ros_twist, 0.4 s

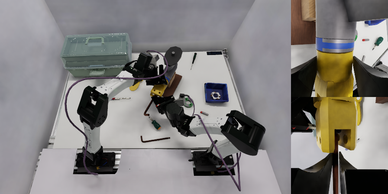R 284 -9 150, 92 34 -21, -13 -25 -96, 10. L 379 -50 154, 35 -67 -65, -34 -74 58, 63. Camera -167 25 946, 50 2 -87, -1 -100 -2

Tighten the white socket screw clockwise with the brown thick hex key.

right_twist: {linear: {x: 0.002, y: 0.000, z: 0.005}, angular: {x: 0.02, y: -0.01, z: -0.01}}
right_gripper: {position: 0.000}
left_twist: {linear: {x: -0.003, y: 0.010, z: -0.024}, angular: {x: -0.60, y: 0.39, z: -0.03}}
left_gripper: {position: 0.057}
